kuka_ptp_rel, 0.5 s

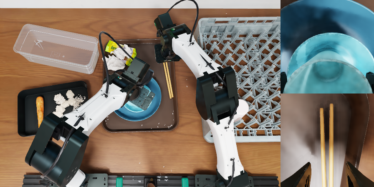R joints 23 142 120 -56 3 15, 493 -63 33, 20 3 -98, 12 -99 0, 40. L joints -33 100 64 -35 1 -1, 321 54 81, 28 -16 -95, -53 -85 -1, 90. Camera 28 34 907, 33 1 -94, 1 -100 -1

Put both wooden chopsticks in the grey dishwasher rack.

R: PTP_REL {A1 -0.34, A2 -0.15, A3 -0.92, A4 1.70, A5 0.00, A6 0.59}
R: GRIP(40.0)
L: GRIP(91.6)
